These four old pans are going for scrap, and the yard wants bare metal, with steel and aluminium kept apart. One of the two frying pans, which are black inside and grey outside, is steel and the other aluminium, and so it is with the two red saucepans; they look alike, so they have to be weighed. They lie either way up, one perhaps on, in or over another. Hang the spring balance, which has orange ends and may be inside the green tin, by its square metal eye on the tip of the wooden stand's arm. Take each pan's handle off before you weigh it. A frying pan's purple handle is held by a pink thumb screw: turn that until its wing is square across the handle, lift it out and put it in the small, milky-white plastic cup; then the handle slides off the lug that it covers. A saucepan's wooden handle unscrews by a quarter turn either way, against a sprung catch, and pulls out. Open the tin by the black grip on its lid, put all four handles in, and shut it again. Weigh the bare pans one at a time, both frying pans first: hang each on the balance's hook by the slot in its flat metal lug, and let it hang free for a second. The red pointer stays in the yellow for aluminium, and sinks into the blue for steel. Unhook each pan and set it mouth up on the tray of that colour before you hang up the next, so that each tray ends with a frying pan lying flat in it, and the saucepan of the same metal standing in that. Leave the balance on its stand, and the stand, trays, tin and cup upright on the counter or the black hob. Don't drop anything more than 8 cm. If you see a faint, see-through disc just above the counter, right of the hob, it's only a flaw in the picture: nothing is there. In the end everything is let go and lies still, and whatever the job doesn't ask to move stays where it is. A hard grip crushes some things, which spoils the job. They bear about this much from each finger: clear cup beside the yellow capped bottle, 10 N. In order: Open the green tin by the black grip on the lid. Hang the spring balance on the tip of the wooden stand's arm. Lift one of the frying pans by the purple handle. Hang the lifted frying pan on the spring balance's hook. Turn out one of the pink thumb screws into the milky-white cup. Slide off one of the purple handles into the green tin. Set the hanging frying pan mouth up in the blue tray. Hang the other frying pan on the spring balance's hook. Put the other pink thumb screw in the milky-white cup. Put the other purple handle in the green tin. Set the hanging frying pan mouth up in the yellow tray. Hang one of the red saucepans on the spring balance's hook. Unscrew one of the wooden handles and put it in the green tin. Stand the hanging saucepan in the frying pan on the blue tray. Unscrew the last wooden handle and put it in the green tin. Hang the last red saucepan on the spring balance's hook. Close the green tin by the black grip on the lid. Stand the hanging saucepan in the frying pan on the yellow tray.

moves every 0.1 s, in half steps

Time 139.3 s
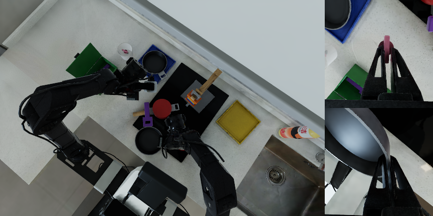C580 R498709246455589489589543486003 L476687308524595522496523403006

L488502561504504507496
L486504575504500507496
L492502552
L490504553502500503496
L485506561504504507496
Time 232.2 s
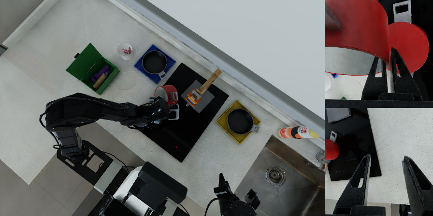C580 R558676216515576563553548430039 L502696290540583539499543410005

L477504559506524523497
L477504559506524523497
L478504561506524523497
L480506560506526523497
L481506561506526523497
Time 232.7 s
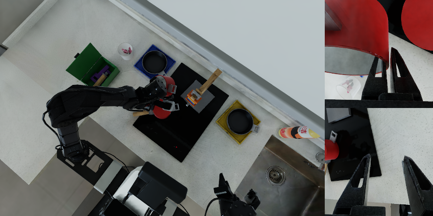C580 R558676216515576563553548430039 L495698304530589534466544417005

L481506561506524523497
L484506562506524523497
L484506562506526523497
L484506562506526523497
L484506562506524523497
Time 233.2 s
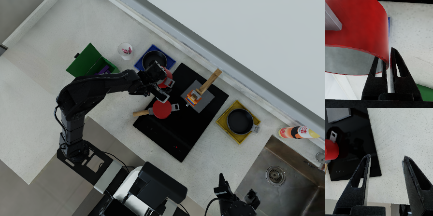C580 R558676216515576563553548430039 L489700318517593533436536432005

L485506561506524523497
L487506562506526523497
L485506563506526523497
L485506563506524523497
L485506563507524524497
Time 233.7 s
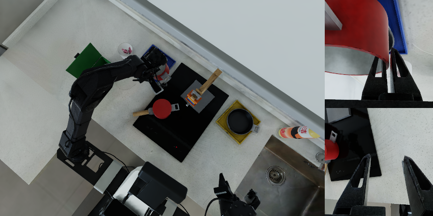C580 R558676216515576563553548430039 L485703331505594534416523451005

L485506563507526524497
L487504559505524521497
L489502551504518517497
L492500542506514513497
L497500524503508505497
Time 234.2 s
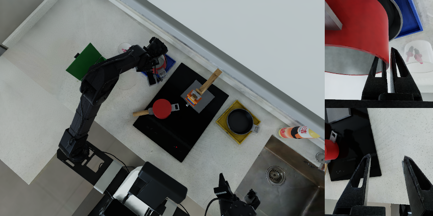C580 R558676216515576563553548430039 L482704344495592539405507471005

L498500518501506504497
L496500519502510506497
L496500522502508506497
L495500521502506506497
L496498519503506505497
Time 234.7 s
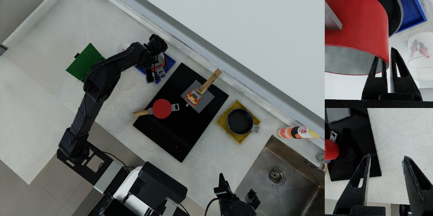C580 R558676216515576563553548430039 L481705347492591540402501478005

L498498518502506503497
L498498518502506503497
L497498514
L497498507
L499498503
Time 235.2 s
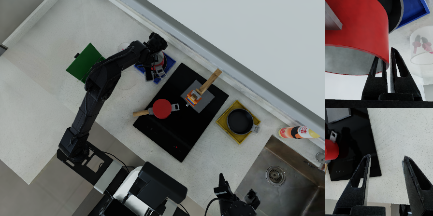C580 R558676216515576563553548430039 L480705350491590542402498482005

L499498503
L501498504
hold
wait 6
L498514501
L497526502499498498497
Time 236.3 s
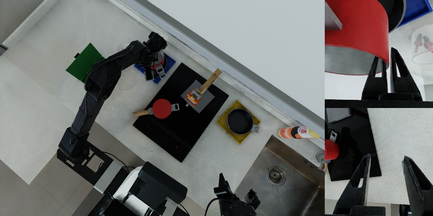C580 R558676216515576563553548430039 L480706351492590542402500482005

L493530500
L493528497
L496522498
L499520498499500498497
L499514498
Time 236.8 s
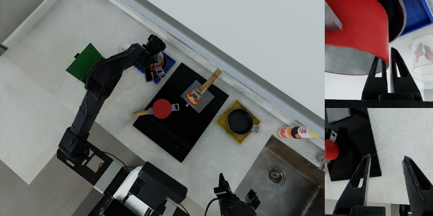C580 R558676216515576563553548430039 L479711351492591541402500481005

L498512497
L499514498
L499518498
L499514498
L498510497
